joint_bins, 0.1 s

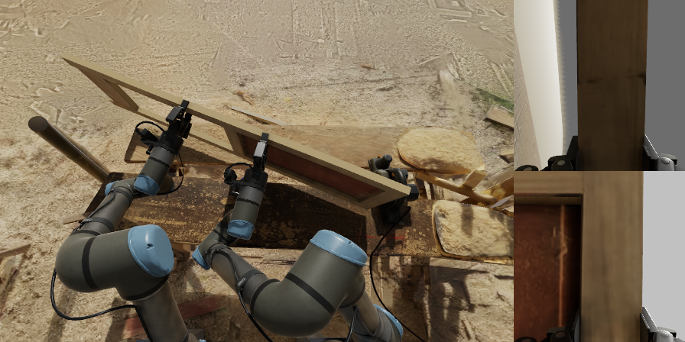R joints -40 -128 -96 65 25 -111, 682 -71 352, 96 -25 16, -15 7 99, 51. L joints -77 -131 -91 53 55 -97, 811 196 358, 92 -36 17, -16 7 98, 51. Camera 224 -39 1081, 43 0 -90, -1 -100 0

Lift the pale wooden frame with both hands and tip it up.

128 125 132 134 127 121 30 128 124 133 130 126 126 33
